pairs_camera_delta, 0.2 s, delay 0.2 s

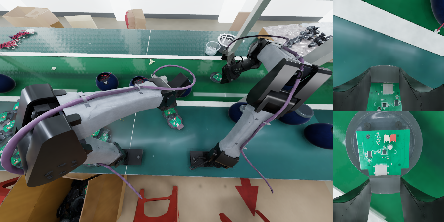R 375 -201 614, -32 1 95, 77 -58 27, 38. L 3 -35 534, -7 -12 99, 94 -35 2, 38. Camera 1145, 0 -39 -92

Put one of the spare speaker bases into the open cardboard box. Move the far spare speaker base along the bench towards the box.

R: position x=+0 y=-1 z=-2 rotation rx=+0.8 ry=-0.2 rz=-0.4 grip=-38 | L: grip=-38
